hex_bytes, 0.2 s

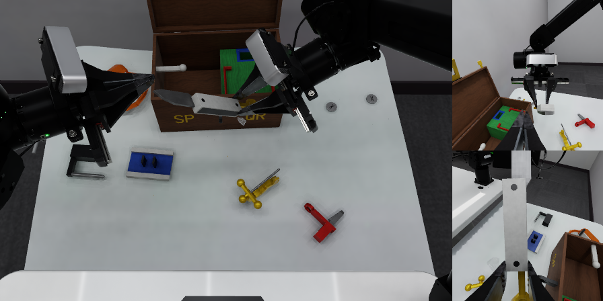R 22 489 305, -85 42 -31, -38 -10 92, 22. L -100 396 280, 92 2 40, 40 9 -91, 0. Camera 691, 0 90 43, 100 0 0

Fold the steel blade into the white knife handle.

8037FE802800800800E2D800800800800800800FFF
